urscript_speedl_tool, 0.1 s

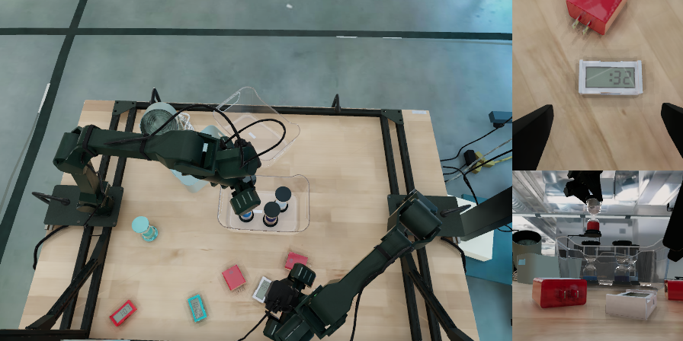R 64 953 78, -45 86 24, 46 -1 89, 78. L -13 785 341, 47 86 21, -41 0 91, 46. Camera 1014, 1 91 42, 100 -1 0

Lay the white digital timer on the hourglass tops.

speedl(in_tool([0.000, 0.000, 0.000, 0.00, 0.00, 0.00]), a=5) # right
rq_move(0) # right
speedl(in_tool([-0.074, 0.045, 0.066, 0.00, 0.00, -0.03]), a=5) # left
rq_move(255) # left
